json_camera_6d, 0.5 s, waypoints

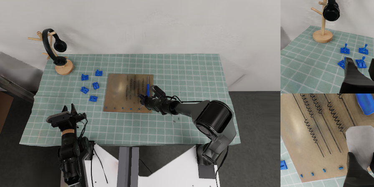R 20 48 890, -39 -3 92, 73 60 33, 23. L -333 66 734, -29 -72 63, 96 -26 13, 26. Camera 910, 0 -38 -92
{"right": {"position": [0.020, 0.048, 0.890], "rotation": [0.559, -0.802, 0.209, 0.734, 0.597, 0.325], "gripper": 0.023}, "left": {"position": [-0.333, 0.066, 0.734], "rotation": [-0.072, -0.638, -0.766, 0.956, -0.264, 0.130], "gripper": 0.026}}

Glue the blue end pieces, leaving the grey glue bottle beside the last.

{"right": {"position": [0.026, 0.059, 0.879], "rotation": [0.615, -0.541, 0.574, 0.544, 0.818, 0.189], "gripper": 0.005}, "left": {"position": [-0.333, 0.066, 0.734], "rotation": [-0.073, -0.638, -0.766, 0.956, -0.264, 0.129], "gripper": 0.026}}
